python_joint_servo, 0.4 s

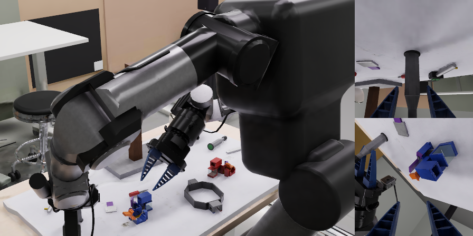R joints -35 -22 48 -79 -86 49 -32, 283 142 102, -8 84 -53, -59 -47 -66, 38. L joints -19 72 -57 -89 158 9 10, 392 306 63, 56 -43 -71, 60 80 -1, 38. Camera -554 884 768, 65 -65 -40, -71 -70 0
right.servo_j([-0.607, -0.387, 0.843, -1.384, -1.503, 0.847, -0.552])
right.gripper.move(0.038)
left.servo_j([-0.328, 1.265, -0.988, -1.548, 2.759, 0.162, 0.172])
left.gripper.move(0.038)

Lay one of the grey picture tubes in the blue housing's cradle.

right.gripper.move(0.039)
left.servo_j([-0.350, 1.239, -1.004, -1.520, 2.754, 0.162, 0.171])
